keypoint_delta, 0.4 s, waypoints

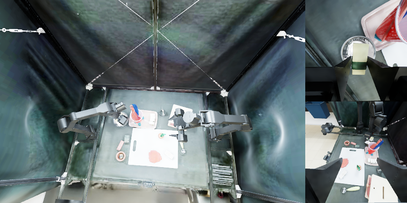R 89 902 231, -77 64 -2, -3 0 100, 86. L -275 1141 373, 8 99 12, 83 0 -56, 32. Camera 1245, -2 92 40, 100 2 0

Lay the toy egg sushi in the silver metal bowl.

R500500500 L501512498474500520526500483
